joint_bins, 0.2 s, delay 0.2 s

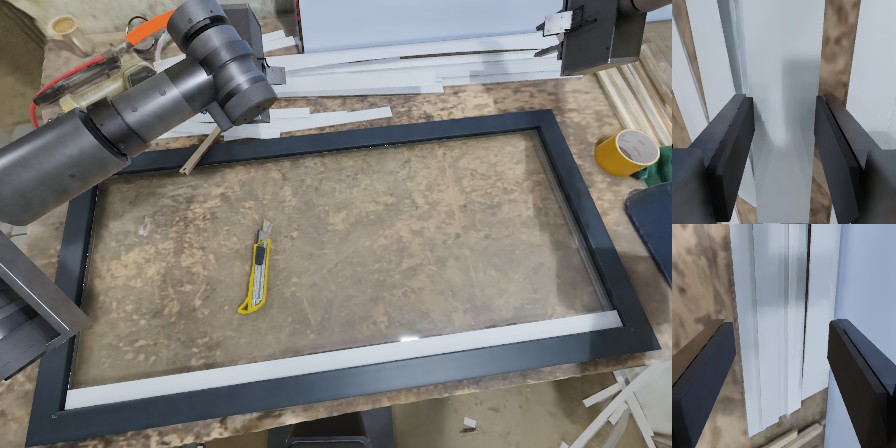R joints 153 -74 -98 -53 21 81 -98, 754 -395 137, 56 5 -82, 82 7 57, 36. L joints -133 -101 147 -59 0 74 30, 715 124 71, 57 2 -82, -82 -4 -57, 23. Camera 267 -10 525, 33 -1 -94, -1 -100 1

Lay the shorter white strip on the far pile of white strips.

126 125 137 128 120 129 124 113 121 118 128 154 129 113 126 38
